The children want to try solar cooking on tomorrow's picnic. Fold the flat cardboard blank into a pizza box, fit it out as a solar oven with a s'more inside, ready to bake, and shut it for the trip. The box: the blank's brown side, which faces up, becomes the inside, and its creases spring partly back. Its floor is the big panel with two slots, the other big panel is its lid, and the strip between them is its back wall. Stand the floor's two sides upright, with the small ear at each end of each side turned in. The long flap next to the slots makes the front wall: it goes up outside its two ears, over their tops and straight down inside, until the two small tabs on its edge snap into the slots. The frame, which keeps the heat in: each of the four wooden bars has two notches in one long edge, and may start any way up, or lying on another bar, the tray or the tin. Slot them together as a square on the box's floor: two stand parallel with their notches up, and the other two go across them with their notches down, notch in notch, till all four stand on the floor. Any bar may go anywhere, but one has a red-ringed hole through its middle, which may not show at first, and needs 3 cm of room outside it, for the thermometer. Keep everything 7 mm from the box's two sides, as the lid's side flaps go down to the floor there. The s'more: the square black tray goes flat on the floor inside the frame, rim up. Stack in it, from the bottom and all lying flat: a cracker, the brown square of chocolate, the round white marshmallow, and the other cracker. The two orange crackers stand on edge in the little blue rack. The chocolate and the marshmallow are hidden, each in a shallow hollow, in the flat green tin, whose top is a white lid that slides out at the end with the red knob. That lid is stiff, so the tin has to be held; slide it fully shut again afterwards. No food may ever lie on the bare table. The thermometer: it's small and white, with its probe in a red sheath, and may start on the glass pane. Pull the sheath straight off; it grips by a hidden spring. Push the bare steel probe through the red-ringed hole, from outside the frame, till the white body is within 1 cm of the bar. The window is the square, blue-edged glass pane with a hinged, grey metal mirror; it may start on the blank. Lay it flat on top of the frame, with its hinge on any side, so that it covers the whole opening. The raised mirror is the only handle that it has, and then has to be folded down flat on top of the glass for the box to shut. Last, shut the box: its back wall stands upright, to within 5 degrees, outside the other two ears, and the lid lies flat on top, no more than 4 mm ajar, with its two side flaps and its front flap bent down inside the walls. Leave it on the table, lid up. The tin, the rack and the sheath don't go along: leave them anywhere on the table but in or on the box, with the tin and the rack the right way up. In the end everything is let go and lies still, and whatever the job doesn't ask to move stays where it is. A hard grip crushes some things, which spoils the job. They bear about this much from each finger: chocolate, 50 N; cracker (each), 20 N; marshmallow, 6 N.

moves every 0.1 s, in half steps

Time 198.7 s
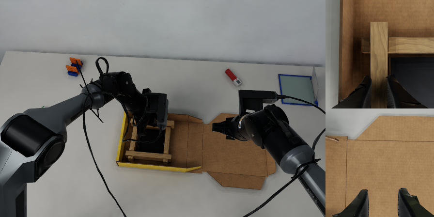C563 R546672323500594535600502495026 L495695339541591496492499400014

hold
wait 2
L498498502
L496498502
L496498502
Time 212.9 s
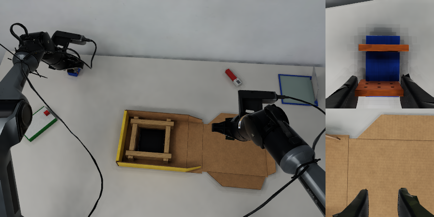C563 R544672322497594533600505496026 L417698393508594532598499478038

R448500471483490523500 L500480500
R438500468482488527509 L500472500
R428500467480486529509 L500464500
R440498472484488525500 L500466500
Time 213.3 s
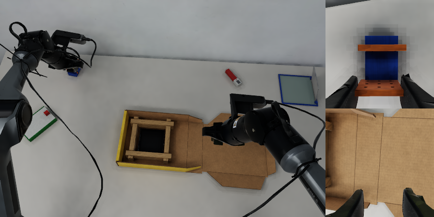C563 R534671317480595524598521500034 L417696393508595531598499478038

R434500472484488529505 L504444500502502500500
R424502471484486533505 L508420497504504500500
R438504476486488527500 L506426498
R438506478488488527505 L529432488504514498500
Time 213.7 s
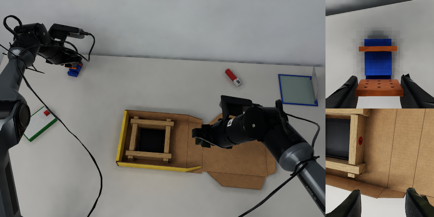C563 R524670314463591517593537504040 L418689392509594532597499476038

R436508476488488529500 L551442477504522494500
R438508476488488529500 L560450472504526494500
R437500482490488531505 L568456463503530492500
R435490486492490533500 L571460457503532492500
